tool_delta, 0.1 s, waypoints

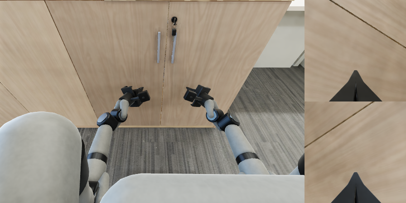R 183 511 555, -51 14 85, 38 -85 37, 0. L -53 510 553, 52 13 84, 37 85 -36, 0. Base. Camera 135, 0 74 67, 100 0 0

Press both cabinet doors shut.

R501493493500499501500 L501505494500500500500 B500500500
